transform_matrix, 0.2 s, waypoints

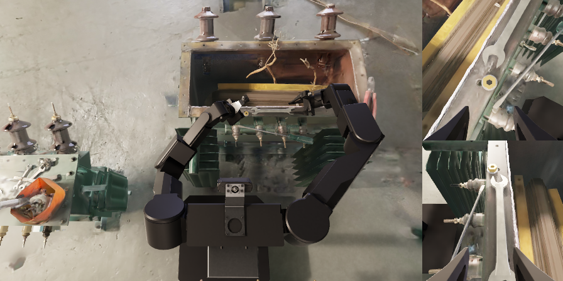R 506 -297 266, -1 82 -57, 100 1 -1, 43. L 483 -60 261, 30 -57 -77, -88 -47 1, 43. Camera -2 54 1350, 31 2 -95, 0 -100 -2
right matrix: 0.002 1.000 -0.011 0.506 0.572 0.008 0.820 -0.297 0.820 -0.008 -0.572 0.266; gripper: 0.043
left matrix: 0.368 -0.881 0.298 0.483 -0.674 -0.473 -0.568 -0.060 0.641 0.008 -0.768 0.261; gripper: 0.043

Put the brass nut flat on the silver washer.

right matrix: 0.003 1.000 -0.011 0.506 0.572 0.008 0.820 -0.297 0.820 -0.008 -0.572 0.266; gripper: 0.044
left matrix: 0.358 -0.882 0.306 0.483 -0.676 -0.471 -0.566 -0.056 0.644 -0.004 -0.765 0.264; gripper: 0.044
